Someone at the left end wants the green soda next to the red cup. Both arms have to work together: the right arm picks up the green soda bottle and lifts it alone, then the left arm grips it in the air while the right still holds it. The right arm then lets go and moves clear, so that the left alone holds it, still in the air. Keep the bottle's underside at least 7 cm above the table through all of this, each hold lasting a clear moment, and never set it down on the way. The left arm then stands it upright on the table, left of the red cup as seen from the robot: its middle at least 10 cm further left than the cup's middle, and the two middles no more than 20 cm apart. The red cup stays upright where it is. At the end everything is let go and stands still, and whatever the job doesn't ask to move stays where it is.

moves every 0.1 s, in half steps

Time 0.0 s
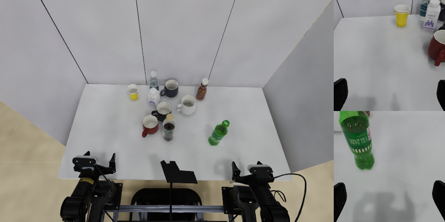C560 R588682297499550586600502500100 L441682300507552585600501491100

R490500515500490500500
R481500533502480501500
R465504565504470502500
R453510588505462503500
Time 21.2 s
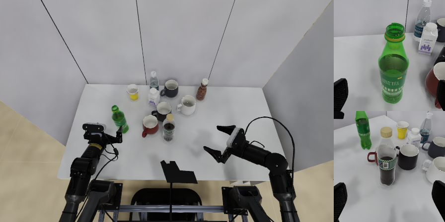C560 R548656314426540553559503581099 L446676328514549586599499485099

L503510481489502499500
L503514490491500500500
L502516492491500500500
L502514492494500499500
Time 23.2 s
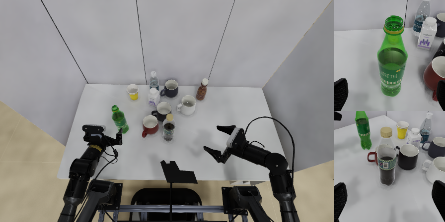C560 R548656314426540553559503581099 L446677327514553584599497485099

hold
hold
hold
hold
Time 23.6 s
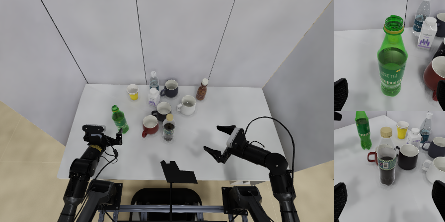C560 R548656314426540553559503581099 L446677327514553584599497485099

done
